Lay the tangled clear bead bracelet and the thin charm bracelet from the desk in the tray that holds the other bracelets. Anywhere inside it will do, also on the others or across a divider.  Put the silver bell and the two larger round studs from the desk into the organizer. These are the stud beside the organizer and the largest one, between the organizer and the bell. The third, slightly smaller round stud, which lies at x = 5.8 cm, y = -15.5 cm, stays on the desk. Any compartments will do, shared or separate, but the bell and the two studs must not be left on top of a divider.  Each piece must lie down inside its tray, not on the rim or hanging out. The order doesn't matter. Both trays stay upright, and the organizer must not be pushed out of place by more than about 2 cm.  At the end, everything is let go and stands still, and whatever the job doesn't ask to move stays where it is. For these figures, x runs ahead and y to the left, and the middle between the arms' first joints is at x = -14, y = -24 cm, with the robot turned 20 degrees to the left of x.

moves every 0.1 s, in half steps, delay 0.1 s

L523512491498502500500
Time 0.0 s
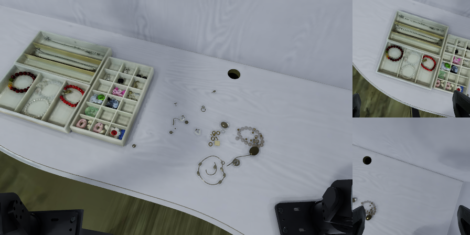C563 R593568332502589546600498501098 L415568327496589545600502504098

L547524484494502501500
L583540470489504502500
L600546459489502502500
L612554450489498504495
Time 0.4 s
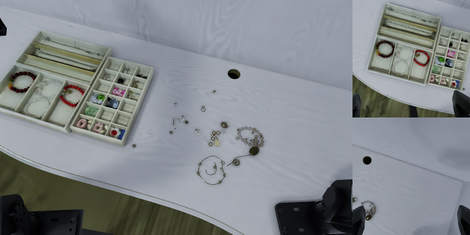C563 R593568332502589546600498501098 L425573325499592540600502497098

L613558448487492503495
L614562452487490503495
L611564456487486503500
L610566458487484505500
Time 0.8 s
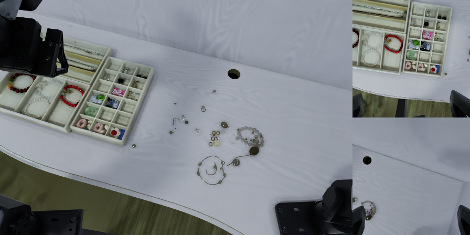C563 R593568332502589546600498501098 L448583316501595532599503487092

L614568461487484505500
L616570461485484505500
L616570459487486505500
L616570459487486505494
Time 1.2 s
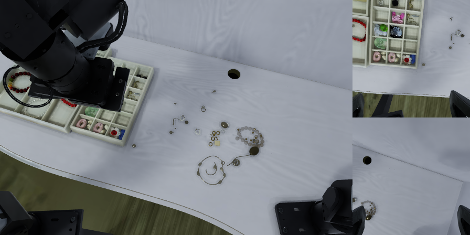C563 R593568332502589546600498501098 L470594307499597522599504484091

L618570460487488505494
L622568461487490503495
L630560460486492499500
L635556457484494496500
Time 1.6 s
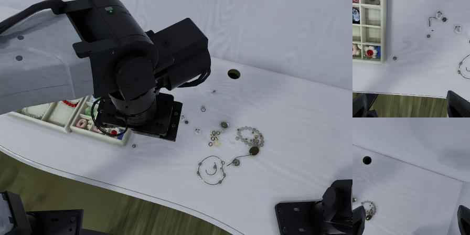C563 R593568332502589546600498501098 L491608300495599514598508482085

L636558455482496498500
L626564453482498500500
L618570453481500502500
L587574461483500502500
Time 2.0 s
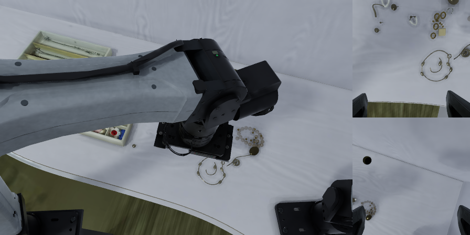C563 R593568332502589546600498501098 L517620293496600505598505479084

L567576468485498503500
L534568477487498503500
L520560486489498504500
L508534492491498502500
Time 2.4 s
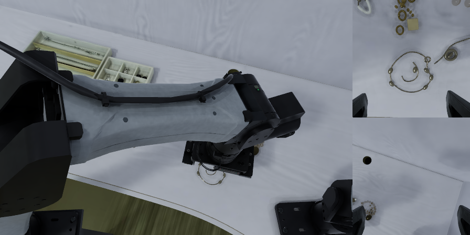C563 R593568332502589546600498501098 L525631289496600500597504478084

L500520492495498503500
L492512492495498505500
L487510493496498507500
L483510492496498509500
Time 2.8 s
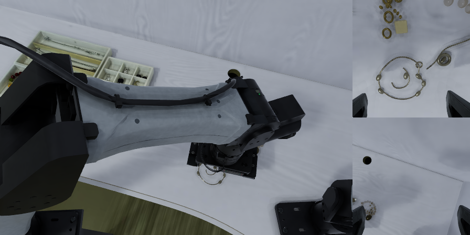C563 R593568332502589546600498501098 L528633289499600498597501478084

L483510492496498509500
L483510492496498509500
L483508494496500509500
L487506495499500506500
L490502498
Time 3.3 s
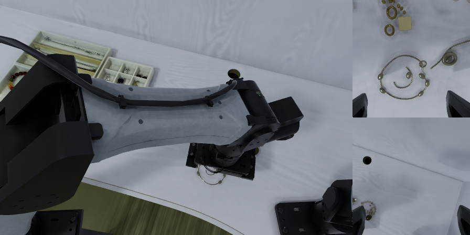C563 R593568332502589546600498501098 L526634288496600497598503478084

L496500499
hold
hold
hold
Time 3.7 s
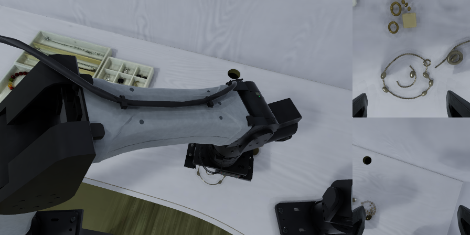C563 R593568332502589546600498501098 L525635288495600496598504478084

L500510500
L502518500
L504524501
L509522504501502496500
L511524505
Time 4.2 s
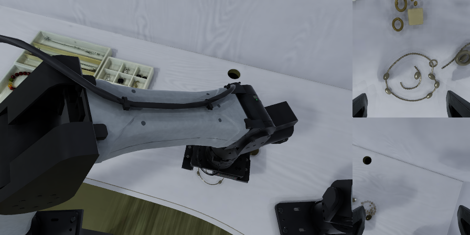C563 R593568332502589546600498501098 L524637288493600496597505478084

L511526505
L511526505
L511526505501504496500
L511518505
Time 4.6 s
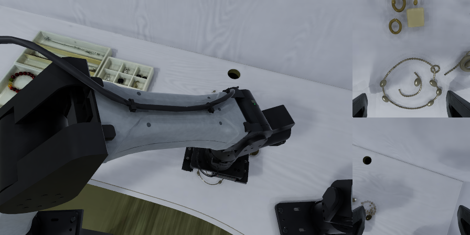C563 R593568332502589546600498501098 L524639288494600496597505478084

L510514502
L509508504
L507508504
L508506502
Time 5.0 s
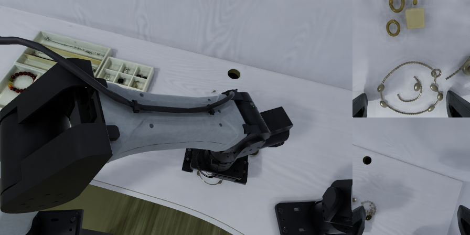C563 R593568332502589546600498501098 L525641288494600496597505478084

L508506502
L508506502
L506504501
L502504500
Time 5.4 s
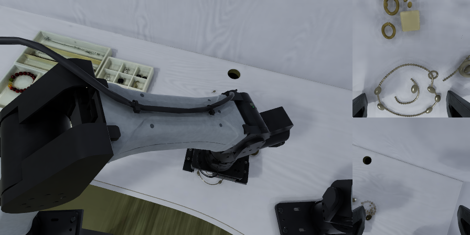C563 R593568332502589546600498501098 L525641288495600497597504477084

L502504500
hold
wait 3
L500502500500500502495
L500502500500500502495
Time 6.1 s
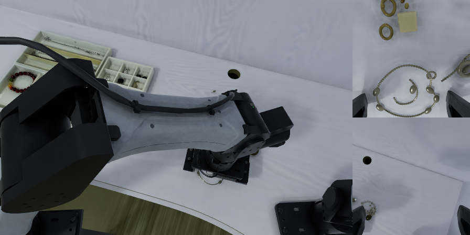C563 R593568332502589546600498501098 L526641288496600497597504477083

L500502500500500502492
L498502500500500502492
L498502500500500502492
L498502500500500502492
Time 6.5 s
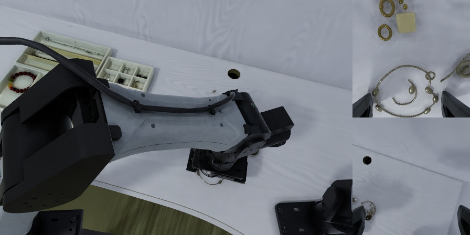C563 R593568332502589546600498501098 L526641288496600497597504477071

L498502500500500502492
L498502500500500502492
L496502499500500502492
L496502499500500502495
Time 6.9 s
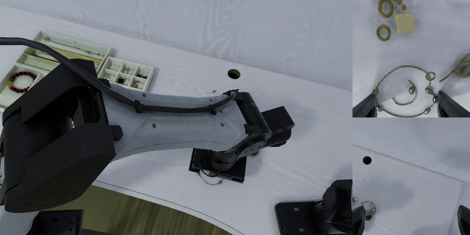C563 R593568332502589546600498501098 L526641288495600496597504477065

L496502499500500500495
L496502499500500500506
L496502499
L496502499
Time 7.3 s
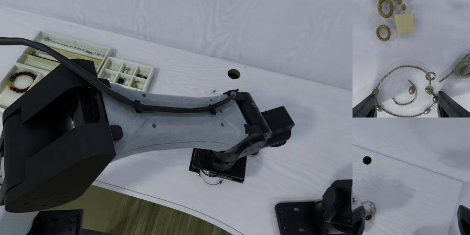C563 R593568332502589546600498501098 L526641288495600496597504477065

L496502499
L496502499
L496502499
L496502499
L496502499
L496502499
L496502499
L496502499
L496502499
L496502499
L496484499
L496466499
L494440501500504502500
L494416501502506500500
L474392516503518497500
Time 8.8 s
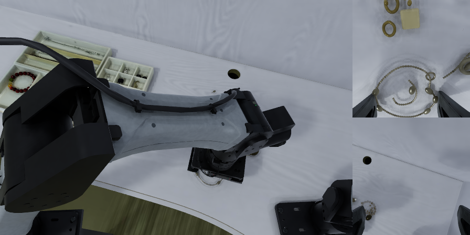C563 R593568332502589546600498501098 L525639288493600496597506476065

L444378528503526495500
L397386546503536495500
L364400565504540491500
L344430569504546493500
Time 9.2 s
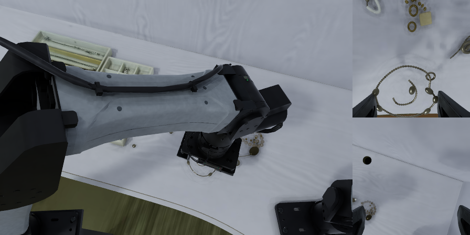C563 R593568332502589546600498501098 L513628293492600495593506463065

L348452570504550493500
L357462567504554491500
L362464571507558487500
L366464574509558486500
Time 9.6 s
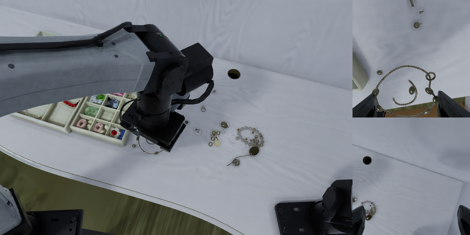C563 R593568332502589546600498501098 L485626304489599492584505447065

L368464574512560484500
L367468576511562486500
L365470576513564489500
L363472575513564489500
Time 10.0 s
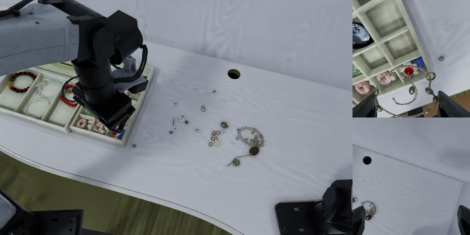C563 R593568332502589546600498501098 L461625315492599492572500430065

L362472575514564491500
L360470574514566491500
L359470576516566493500
L360470582515566495500
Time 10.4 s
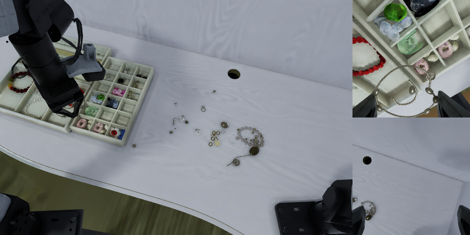C563 R593568332502589546600498501098 L436624325495600494555498416065

L360474582515566497500
L363474579513564499500
L363474575513562499500
L383484563510556500500
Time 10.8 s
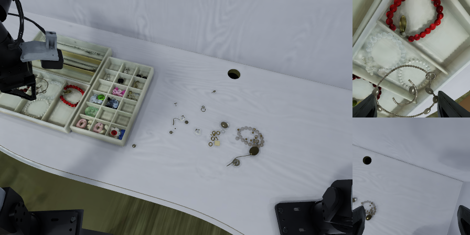C563 R593568332502589546600498501098 L413625338496600497533499406065

L400496551508550500500
L439512531506542499500
L464520522508534500500
L484504517510524500500
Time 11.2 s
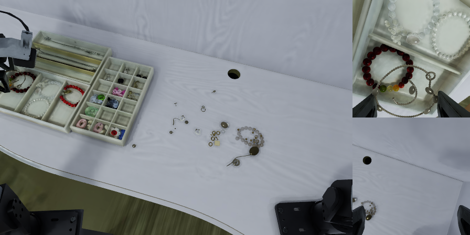C563 R593568332502589546600498501098 L400631343498600497513497401065

L491490514512514503500
L493482513512508503500
L494480509510504502500
L494478509510502502500
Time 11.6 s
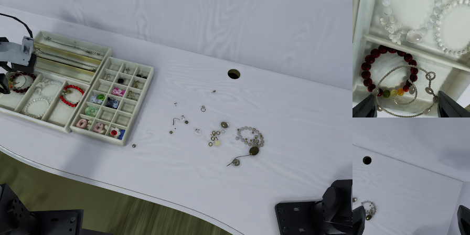C563 R593568332502589546600498501098 L400632344497600498507498400065

L494478507508500502500
L494478507508498502500
L497478505508498502500
L499478506508498502500
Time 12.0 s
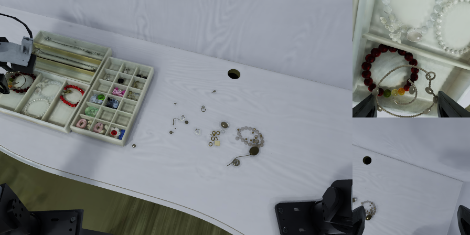C563 R593568332502589546600498501098 L400632344497600499507499400065

L499480506506500501500
L499490504
L501498502
hold
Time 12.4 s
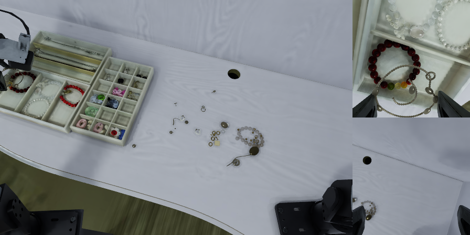C563 R593568332502589546600498501098 L399629344496600502507502400065

hold
L506512499
L509520498
L511524498
L509528496
L507528497
L506530499
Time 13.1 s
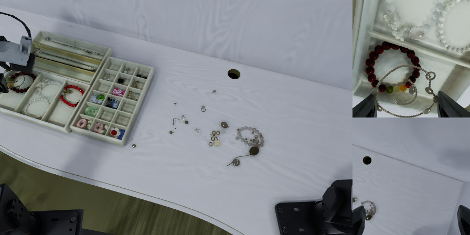C563 R593568332502589546600498501098 L399631344496600502507502400065

L506530499
L506532499
L507534497
L507532496
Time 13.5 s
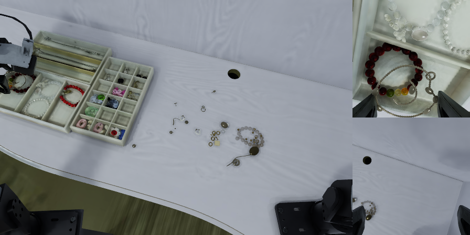C563 R593568332502589546600498501098 L399633345496600503507504400065

L507528496
L507526496
L508524494
L508522494495498497500
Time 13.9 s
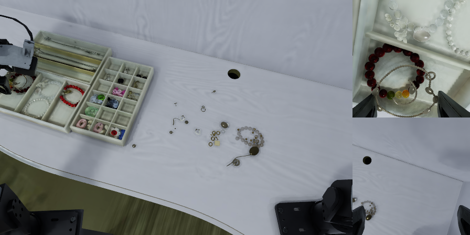C563 R593568332502589546600498501098 L399634345495600504507504400065

L506518493
L506518493
L506518493
L506516493
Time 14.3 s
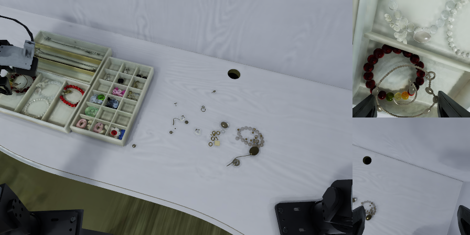C563 R593568332502589546600498501098 L399635345495600504508504400065

L506516493
L506514493
L506514493
L506514493
L506512493
L506512493
L506512493
L506510493
L506510493
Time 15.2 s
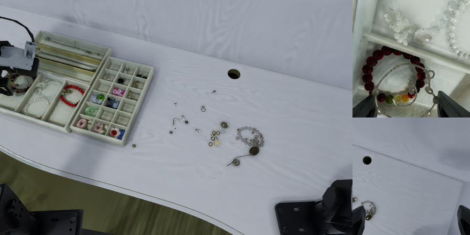C563 R593568332502589546600498501098 L399636345496600504508504400065

L506508493
L506506493
L506506493
L506506493
L506506493
L506506493
L506506493
L504506493
L504506493
L504506493
L504506493
L506506493497502497514
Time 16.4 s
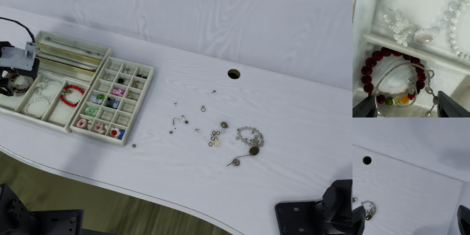C563 R593568332502589546600498501098 L399636345496600503508504400064

L506506493497502497509
L503500497
L500496500
L500496498
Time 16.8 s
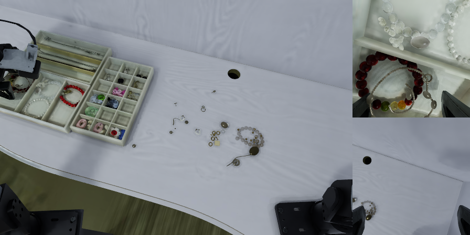C563 R593568332502589546600498501098 L400637344497600502508502400073

L500496498
L500496500
L500496500
L500496500
L500496498
L500496498
L500496500
L500496500
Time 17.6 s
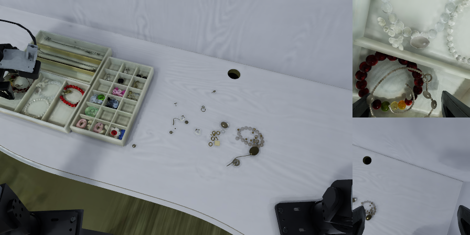C563 R593568332502589546600498501098 L400637344497600502508502400073

L500496500
L500496500
hold
L498496500
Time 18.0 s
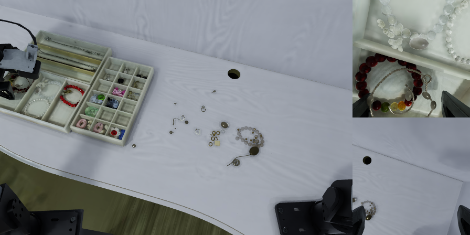C563 R593568332502589546600498501098 L400637344497600502507502400073

L498496501
L498496501
L498498501
L497498503
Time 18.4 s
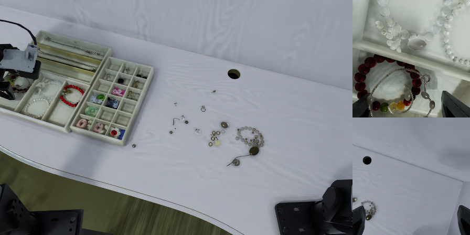C563 R593568332502589546600498501098 L400637344498600501507501400073

L495498503
L495478503
L495460503
L503438503
L508422502505504503500
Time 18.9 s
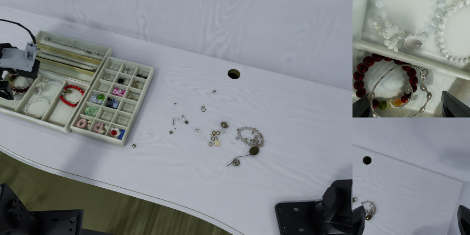C563 R593568332502589546600498501098 L401635343498600499507500400073

L550428479505508503495
L590434459507514504495
L625448441509516504492
L637466431507516504492
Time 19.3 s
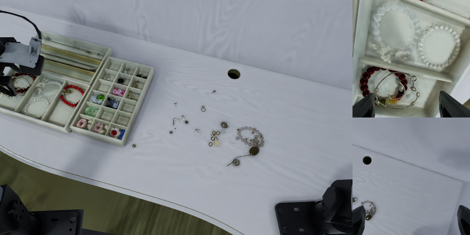C563 R593568332502589546600498501098 L413627338498600499498499400066

L637478431507512504492
L634484437510510502492
L633486440512508503492
L632486442514506501492
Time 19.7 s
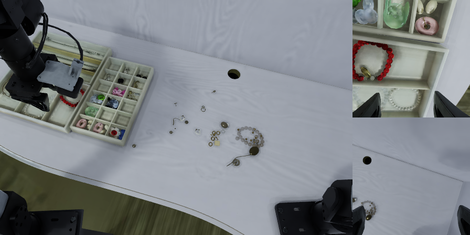C563 R593568332502589546600498501098 L435626325497600496486496401055

L636486445515504499492
L636488445515504499492
L635490447513502497492
L631492448513500497492
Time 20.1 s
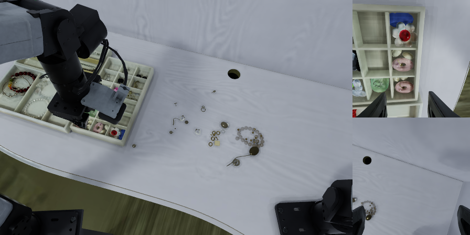C563 R593568332502589546600498501098 L461625312495600498472496404042

L612506458513496495492
L599522472512496494492
L569538493512494493492
L546546506512494493492
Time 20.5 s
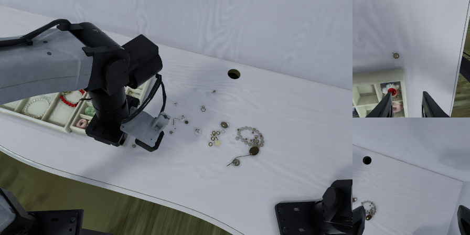C563 R593568332502589546600498501098 L477629302493600498467496406029

L527530517512494491492
L520514519512494491495
L520502521512496491500
L516500518511496490500
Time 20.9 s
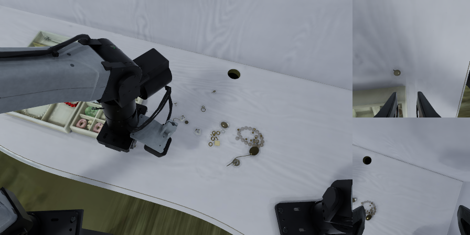C563 R593568332502589546600498501098 L478633302494600499469497405022

L513500515510498492500
L511500513510498494500
L510498511508498494500
L506494510507498496500
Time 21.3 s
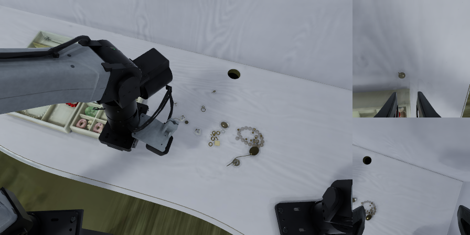C563 R593568332502589546600498501098 L479633303495600501470500405022

L504494507
L501492504
L500494502
L498494500
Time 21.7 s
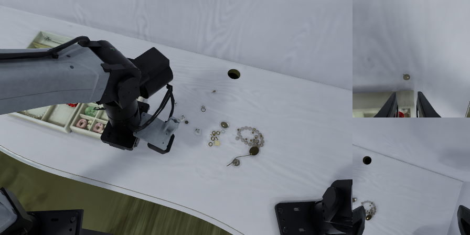C563 R593568332502589546600498501098 L480633304497600503471502404022

hold
hold
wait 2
L500516498
L500528498
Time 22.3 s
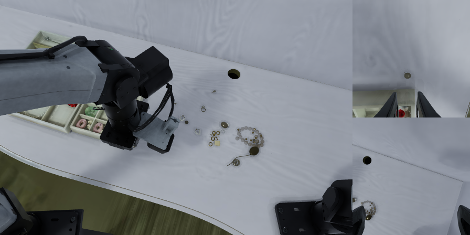C563 R593568332502589546600498501098 L480633305497600504470503405022

L502534500
L505534503
L507534506
L507534504
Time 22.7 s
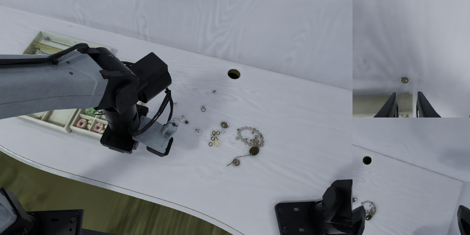C563 R593568332502589546600498501098 L480636304498600504470504405022

L505532503
L505532503
L503532503
L503526503
